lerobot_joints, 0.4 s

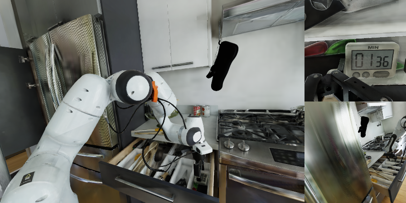R joints -36 36 4 -110 -14 145 74, 524 -337 -128, -6 -8 -100, 99 -9 -5, 87. Camera -130 -414 431, 87 46 -17, 45 -89 -9
{"j1.pos": -35.5, "j2.pos": 35.7, "j3.pos": 4.3, "j4.pos": -109.7, "j5.pos": -14.3, "j6.pos": 145.2, "j7.pos": 73.8, "grip.pos": 100}

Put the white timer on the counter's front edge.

{"j1.pos": -35.4, "j2.pos": 37.4, "j3.pos": 4.0, "j4.pos": -108.8, "j5.pos": -14.7, "j6.pos": 144.9, "j7.pos": 73.7, "grip.pos": 100}
